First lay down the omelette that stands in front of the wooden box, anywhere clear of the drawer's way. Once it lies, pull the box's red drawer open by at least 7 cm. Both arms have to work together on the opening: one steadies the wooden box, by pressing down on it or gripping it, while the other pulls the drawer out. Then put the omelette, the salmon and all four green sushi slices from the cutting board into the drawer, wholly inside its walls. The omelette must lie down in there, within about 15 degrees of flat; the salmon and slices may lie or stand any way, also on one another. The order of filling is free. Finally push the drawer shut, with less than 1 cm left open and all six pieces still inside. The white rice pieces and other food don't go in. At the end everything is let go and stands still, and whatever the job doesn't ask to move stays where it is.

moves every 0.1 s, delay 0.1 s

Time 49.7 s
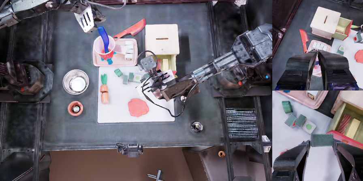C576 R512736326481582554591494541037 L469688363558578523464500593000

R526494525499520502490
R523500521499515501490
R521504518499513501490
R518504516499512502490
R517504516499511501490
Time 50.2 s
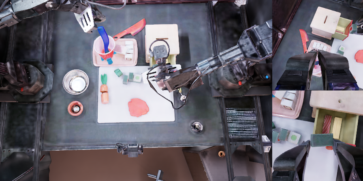C576 R521736334492583556598497518037 L469688363558578523464500593000

R514503514499509501490
R510502510500507501490
R507502508500505501490
R506502507500504501490
R506503507500504500490
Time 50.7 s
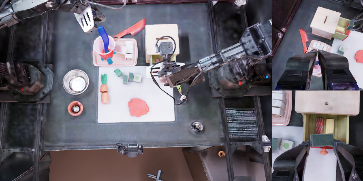C576 R525738338497583556600498509037 L469688363558578523464500593000

R506503506500505500490
R506503506499505500490
R507504506499504500490
R504502506500503500490
R502499504
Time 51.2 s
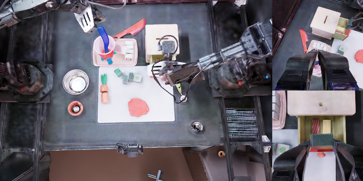C576 R527740339500583556600498504037 L469688363558578523464500593000

R501498503
R501499503
R501498503
R501498503
R501498503
R501499502
hold
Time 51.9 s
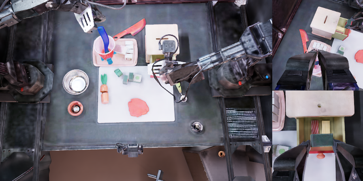C576 R527740340500583556600498502037 L469688363558578523464500593000

hold
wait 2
R503512509500501499490
R506524517500502498490
R506525516500502498490
R504529516
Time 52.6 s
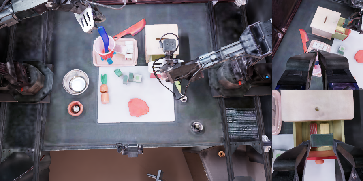C576 R529745345502583556600497500037 L469688363558578523464500593000

R503532517
R502534520
R502534521
R500529514500500499507
R499524507
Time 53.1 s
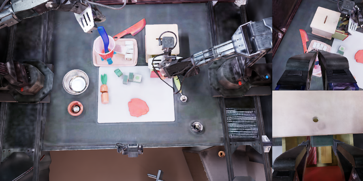C576 R529757353502583556600497500037 L469688363558578523464500593000

R499516501500499500514
R500510499499499500507
R498504497499499500500
R494499496499498501500
R495484490499497501500
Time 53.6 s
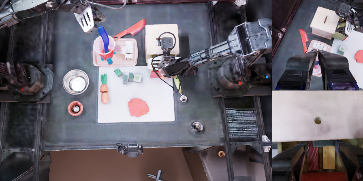C576 R529759353501583556600498501044 L469688363558578523464500593000

R495468485499495502500
R491462483499491502500
R489464485498487500500
R486470488498483499500
R482473489498480499500
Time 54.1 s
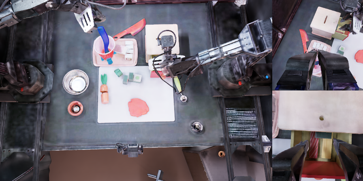C576 R527747349494584554599497516044 L469688363558578523464500593000

R479474490497479499505
R477474491497479500505
R475477492497479500505
R474481491497479500500
R472489490497479500500
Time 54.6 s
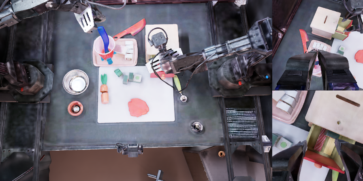C576 R519738345481586547587493548050 L469688363558578523464500593000

R470496489497479499500
R470504489497479499500
R471510489496479499500
R472515490496479499506
R473518490496479499506
